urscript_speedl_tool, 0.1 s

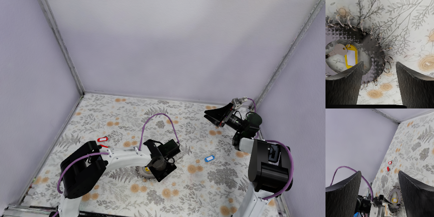R 237 619 533, -77 -9 63, 21 90 39, 66. L 4 820 325, 20 96 20, 60 4 -80, 54. Camera 847, 3 74 67, 100 -3 0

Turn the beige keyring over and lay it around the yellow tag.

speedl(in_tool([0.000, 0.000, 0.000, 0.00, 0.00, 0.00]), a=5) # right
rq_move(67) # right
speedl(in_tool([-0.021, -0.130, -0.089, -0.01, 0.09, -0.12]), a=5) # left
rq_move(100) # left
